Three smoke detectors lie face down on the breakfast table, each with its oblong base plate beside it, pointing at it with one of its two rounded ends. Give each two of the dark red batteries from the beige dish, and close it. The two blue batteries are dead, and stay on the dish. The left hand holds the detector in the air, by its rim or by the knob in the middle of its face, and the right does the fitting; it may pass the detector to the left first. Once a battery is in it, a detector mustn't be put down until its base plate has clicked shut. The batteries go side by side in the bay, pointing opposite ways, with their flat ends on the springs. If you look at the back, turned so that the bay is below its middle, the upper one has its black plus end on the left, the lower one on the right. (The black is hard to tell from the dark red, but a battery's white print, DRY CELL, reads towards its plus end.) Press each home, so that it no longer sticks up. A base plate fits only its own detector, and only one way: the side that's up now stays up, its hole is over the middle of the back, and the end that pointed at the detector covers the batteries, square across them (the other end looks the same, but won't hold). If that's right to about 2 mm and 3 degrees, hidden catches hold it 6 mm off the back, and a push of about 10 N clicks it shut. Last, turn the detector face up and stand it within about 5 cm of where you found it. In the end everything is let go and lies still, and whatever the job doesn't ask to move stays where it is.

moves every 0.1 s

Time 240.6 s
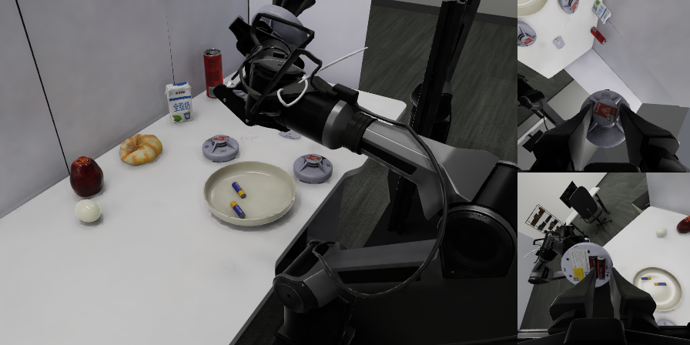C537 R511561432453548426453557567021 L508564419498513599429430508044

R500491502499502504500 L499502500
R498491500499502504479
R497492498499502504479
R494494495499502504493
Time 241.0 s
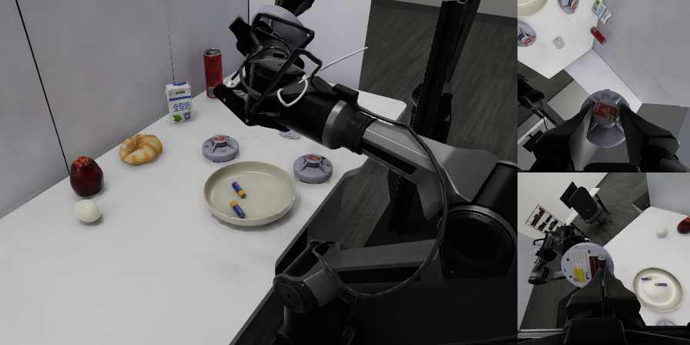C537 R511561431453547426452557567000 L508564419498513599429430508044

R491497493499503504500
R486503492499503504500
R481509491499503503500
R480511492499503502500
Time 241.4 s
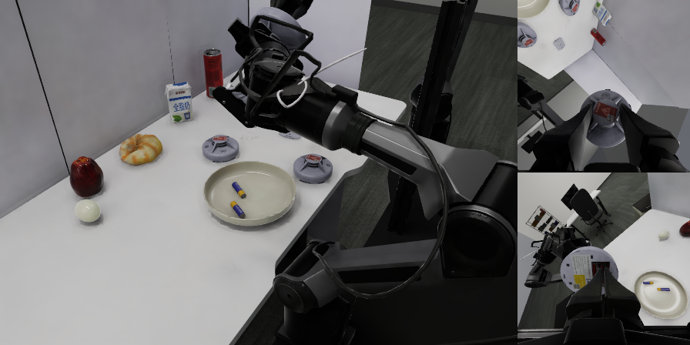C537 R508563427451546426452556567000 L507565418497514599428431507044

R481512494499502502500
R487509494 L504497500
R491507495 L507496500501504500490
R494507495 L509495501501505500490
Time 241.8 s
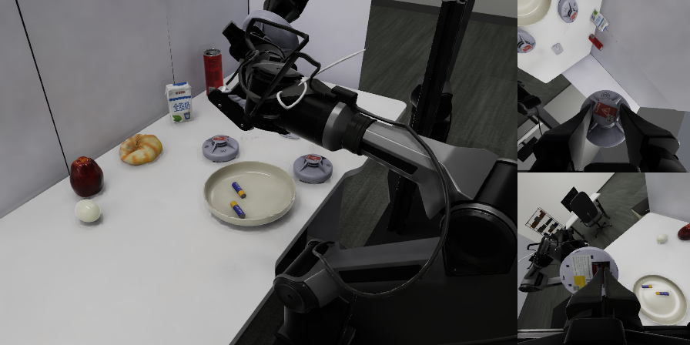C537 R505564427449545426451556567000 L505566418493515599428430505044

R495507495 L510495501501505500490
R495507496 L510495501501505500490
R495507496 L510495501501505500490
R506496504 L510495501501505500490
R517484513 L510495501501505500490
R528488516 L510495501501505500490
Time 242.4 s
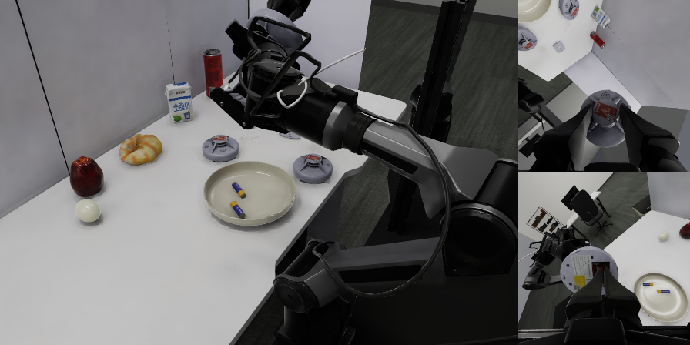C537 R508563428451545425451557566000 L507565418498514599429431508044

R534493518 L505496501
R530497516 L496500500
R526497513 L489503500500495501490
R516494508500501503500 L488504500499495500490
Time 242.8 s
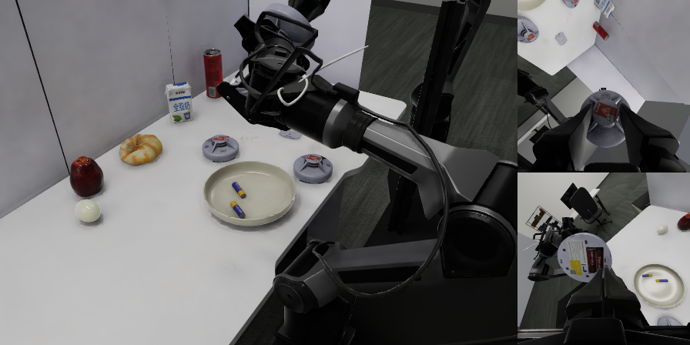C537 R517564432452547426453557567000 L510564418503513599429430511044

R509492506500501503500 L490504500499495500490
R505491504500501503500 L493504500499496499490
R504492504 L495504500
R503492504500501503500 L498504500
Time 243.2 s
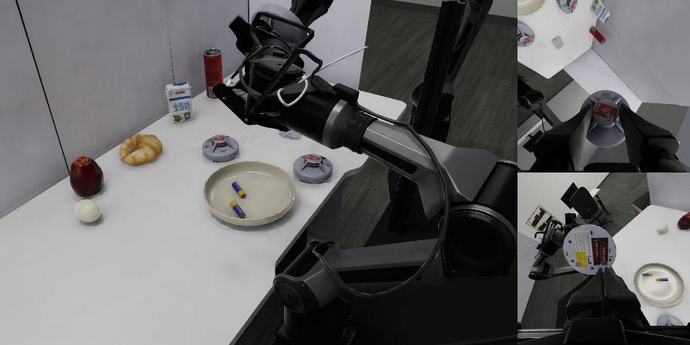C537 R518563432452546426452557567000 L508564418498513599429430508044

R503492504499502503500 L500503500
R503494504
R501496503
R499497502
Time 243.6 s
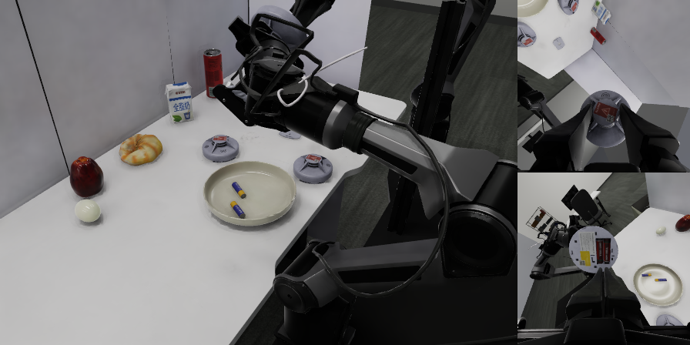C537 R519562433450546426452556567000 L508565418498513599429430508044

R498498501
R498499500
R499498500
R499499500
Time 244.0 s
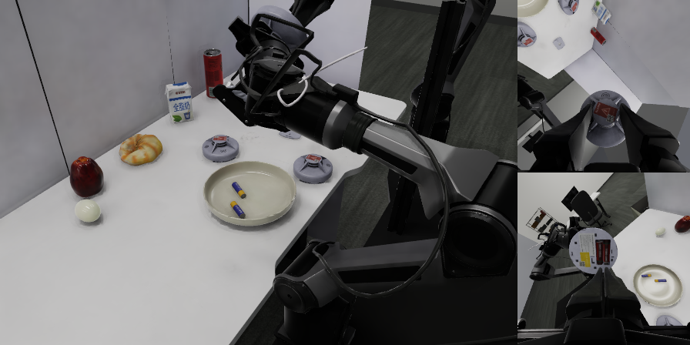C537 R519562433449545426452556567000 L508565418498513599429430508044

hold
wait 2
R502503511503500499500
R505506522506500499500
R504523534512500498514
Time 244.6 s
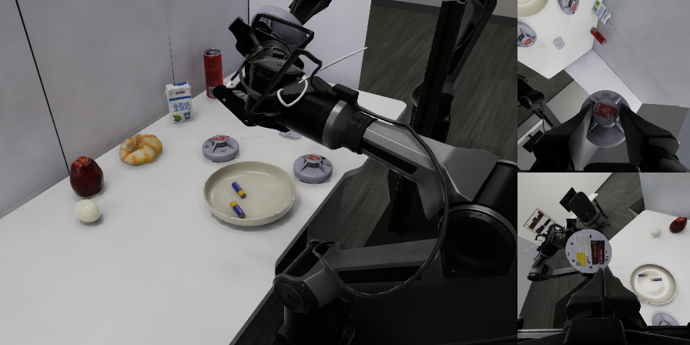C537 R518562438448546428453555570002 L508565418498513599429430508044

R502539541518500497510
R499557547524499494515
R498567550527498493508
R500573551528496491514
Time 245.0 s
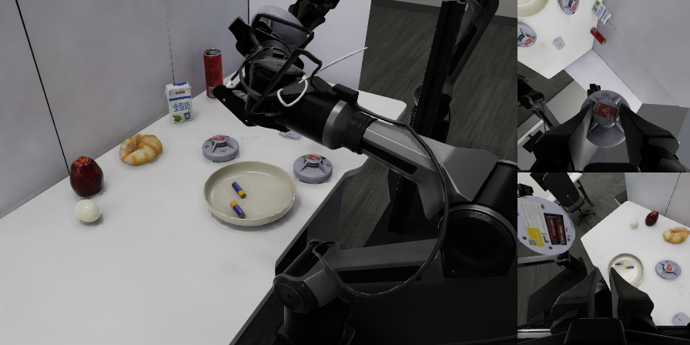C537 R517578453449564442455537581021 L508565418498513599429430508044

R501577551527494489510
R505577551527491488514
R509575552526489487510
R511574553526485487515
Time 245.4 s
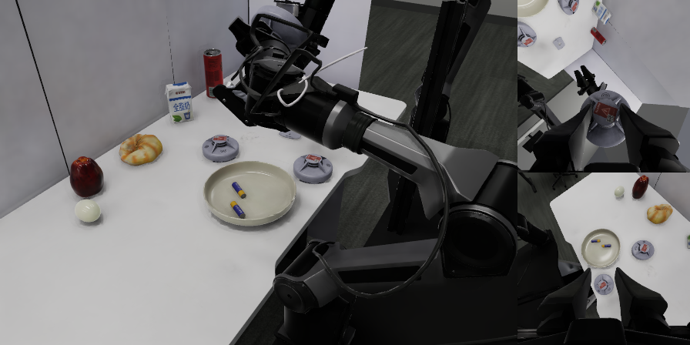C537 R519601470461583460450517585039 L508565418498513599429430508044

R511572555525482487511
R509570558524478488515
R509567560524475489510
R510564562523473489514
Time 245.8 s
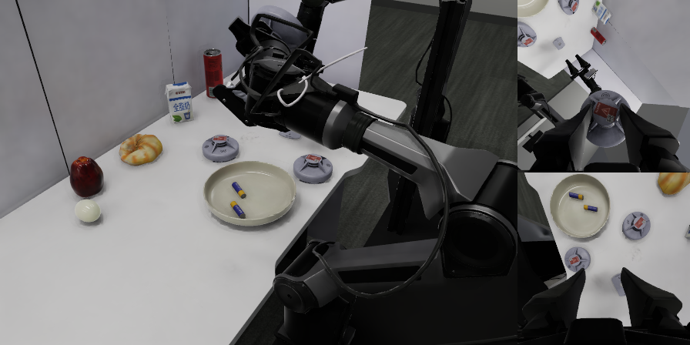C537 R521623488479595477432503573059 L508565418498513599429430508044

R512562564523471488510
R513560561520472488515
R514560557518474488511
R513556543513479490505
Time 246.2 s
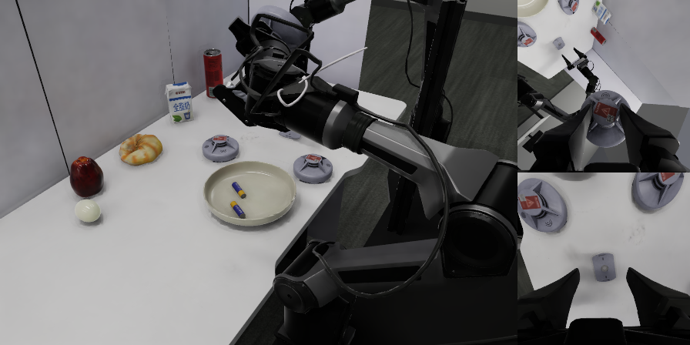C537 R524642507493600493413497550075 L508565418498513599429430508044

R512553532510483492500
R509544518506489494500
R507536510503494496500
R505523505502497497500
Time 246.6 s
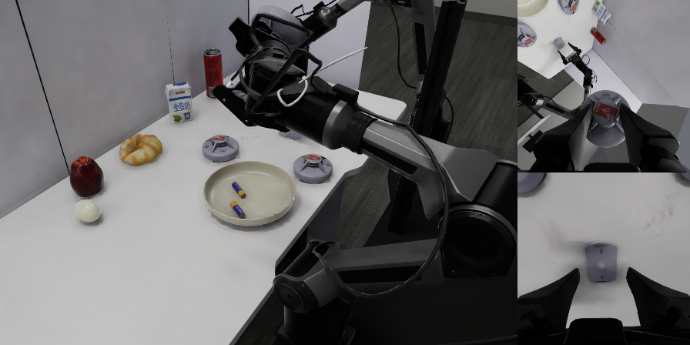C537 R526655513497600499408498539076 L508565418498513599429430508044

R504513503501498497500
R504507502
R505506501
R504505501
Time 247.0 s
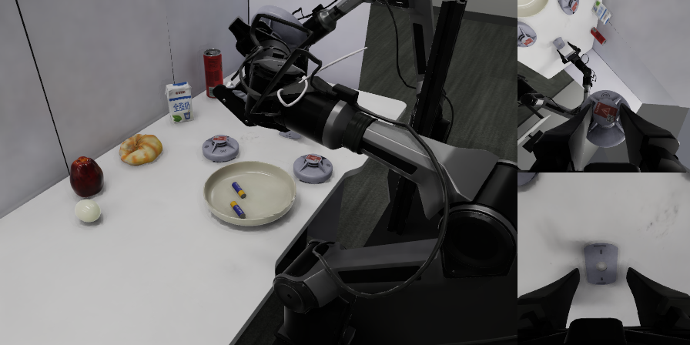C537 R526656514498600500408498538076 L508565418498513599429430508044

R504505501
R504504500
R502502500
hold
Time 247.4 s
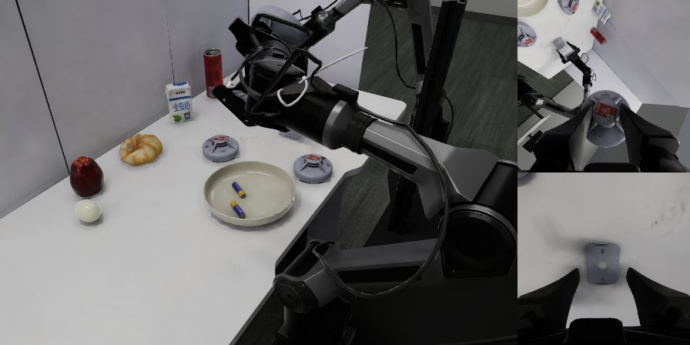C537 R527657514499600500407499538076 L508565418498513599429430508044

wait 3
R501506500
R501512499500501500500
R501514499
R500514500
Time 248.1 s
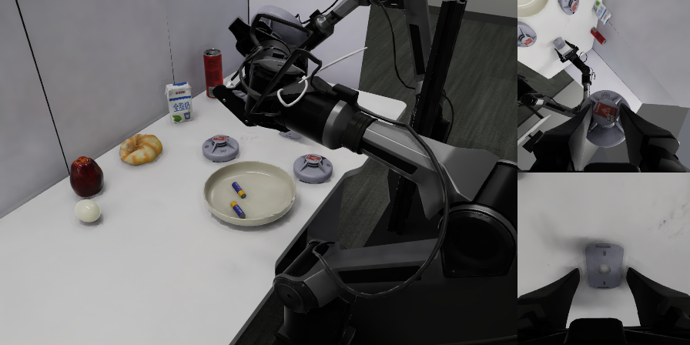C537 R528661514501600500407501538076 L508565418498513599429430508044

R499511500
R500509500
R500505500
R500503500
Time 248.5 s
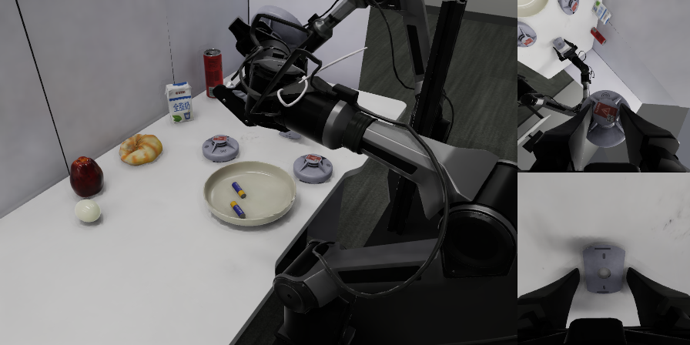C537 R527663514500600500407500538076 L508565418498513599429430508044

hold
hold
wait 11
R500502500500500501469
R500501500500500501469
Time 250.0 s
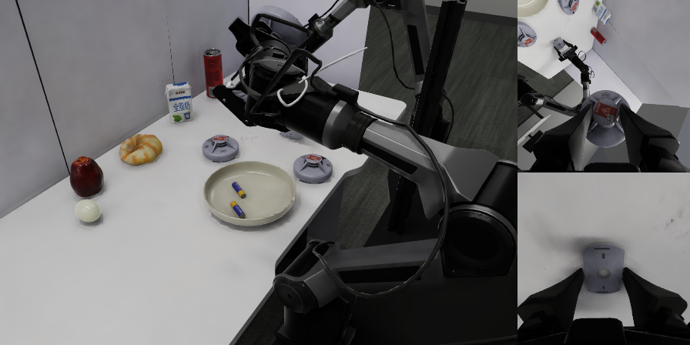C537 R528663514501600500408501538061 L508565418498513599429430508044

R499501500500500501483
R499501500500500501486
R499501501500500501486
R498501501500500501486
R498501501
R499501500
R499496500
R499490501
R498479499499502501490
R496467496498504501490
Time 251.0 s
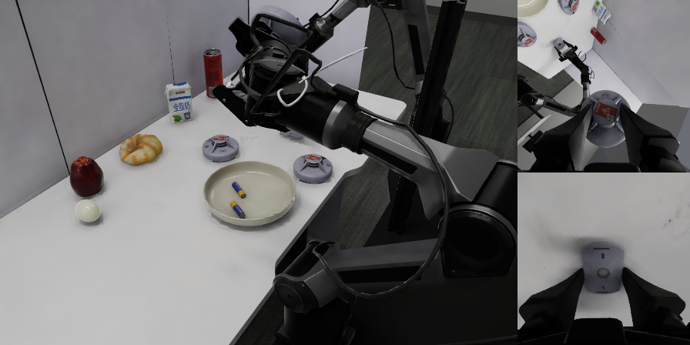C537 R528661514500600500408500538060 L508565418498513599429430508044

R493452483494514502490
R491441469490524503490
R489438452484535503490
R487439440480541503490
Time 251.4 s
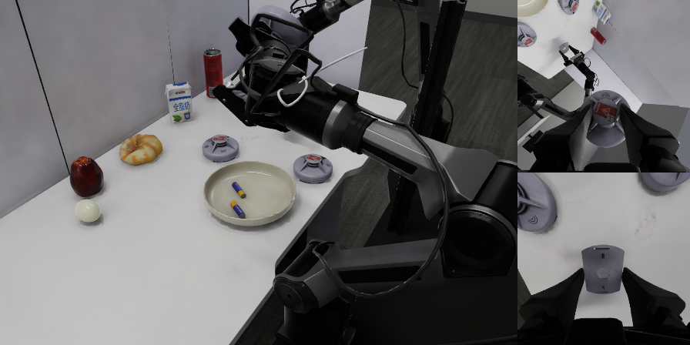C537 R525646505495599491422502563060 L508565418498513599429430508044

R487441433477543501490
R488442431475544500490
R489439432474543498490
R490436433473543497490
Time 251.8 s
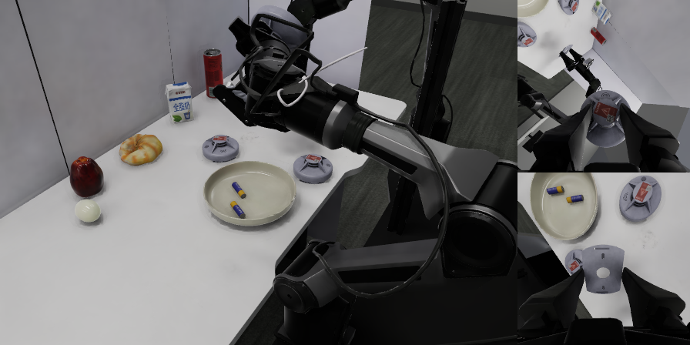C537 R520630484486595471463522590060 L508565418498513599429430508044

R492431435473542496490
R494427436472542496490
R496422440471541495490
R497419443469540494490
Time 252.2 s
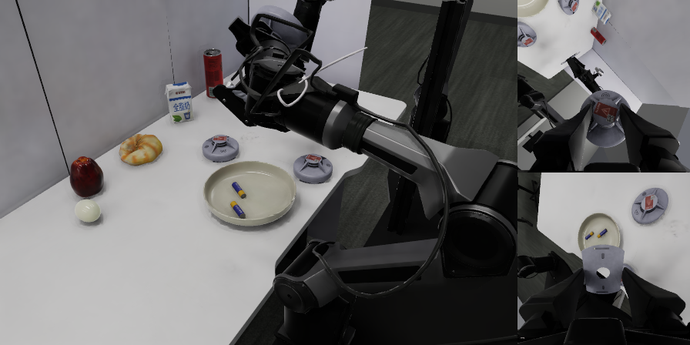C537 R517609465472585456512549587060 L508565418498513599429430508044

R500416448467537493490
R502415450466535492490
R506414453463532491490
R508413454461529489490
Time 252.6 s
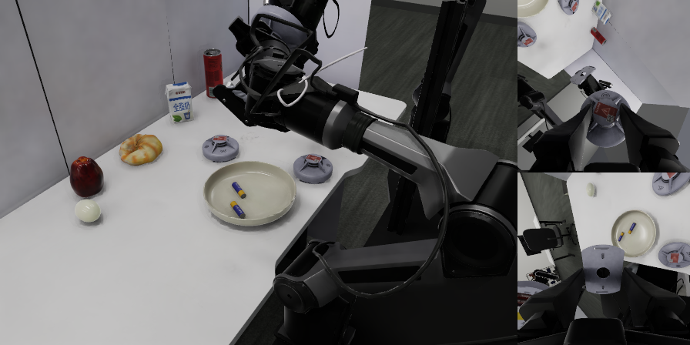C537 R515585450458570442550571550060 L508565418498513599429430508044

R510416455461525488490
R510418455461522488490
R507432456466516490490
R503444457470512492490
